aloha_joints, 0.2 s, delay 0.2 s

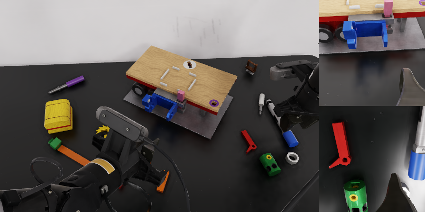R joints 3 105 -71 6 59 -12, 348 -270 71, 0 5 -100, 22 -98 -5, 41. L joints -53 86 -28 -38 -27 30, 279 51 124, 73 -47 -50, -55 -83 -3, 23. Camera 14 19 567, 62 2 -78, -1 -100 -3
[-0.923, 1.502, -0.493, -0.672, -0.467, 0.522, 0.23, 0.055, 1.831, -1.243, 0.105, 1.027, -0.204, 0.41]

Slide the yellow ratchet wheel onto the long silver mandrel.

[-0.919, 1.501, -0.493, -0.653, -0.467, 0.511, 0.22, 0.060, 1.849, -1.254, 0.043, 1.047, -0.132, 0.41]
